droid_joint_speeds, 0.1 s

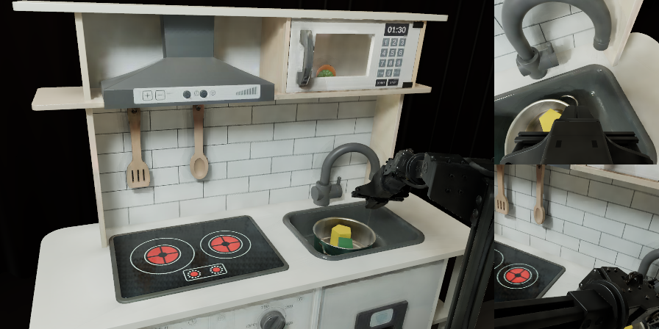R joints -32 1 20 18 27 -20, 347 -188 50, 66 -22 -72, -39 -92 -7, 0. Camera -210 351 410, 84 -40 -37, -42 -91 4

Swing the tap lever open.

[-0.01, 0.07, 0.05, 1.19, -0.41, -1.30, 1.00]
